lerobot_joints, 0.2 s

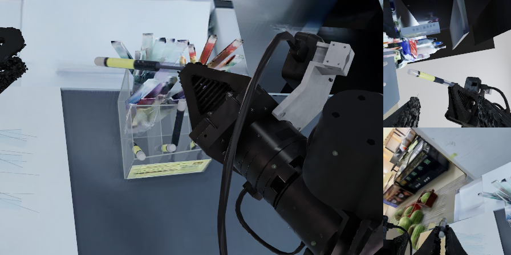R joints 31 46 41 -11 5 51, 283 -161 291, 87 41 -27, 8 -67 -73, 7. L joints -33 86 40 52 34 -84, 307 -2 279, 38 -92 8, -17 2 98, 50. Camera -8 -2 717, 47 -29 -83, -14 -96 26
{"right_j1.pos": 31.1, "right_j2.pos": 45.9, "right_j3.pos": 41.1, "right_j4.pos": -10.9, "right_j5.pos": 5.2, "right_j6.pos": 51.1, "right_grip.pos": 7, "left_j1.pos": -32.7, "left_j2.pos": 86.2, "left_j3.pos": 39.9, "left_j4.pos": 52.2, "left_j5.pos": 33.9, "left_j6.pos": -84.1, "left_grip.pos": 54}

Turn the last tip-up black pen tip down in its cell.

{"right_j1.pos": 38.4, "right_j2.pos": 45.2, "right_j3.pos": 30.0, "right_j4.pos": 14.0, "right_j5.pos": 12.1, "right_j6.pos": 62.2, "right_grip.pos": 0, "left_j1.pos": -32.7, "left_j2.pos": 86.2, "left_j3.pos": 39.9, "left_j4.pos": 52.2, "left_j5.pos": 33.9, "left_j6.pos": -84.1, "left_grip.pos": 55}
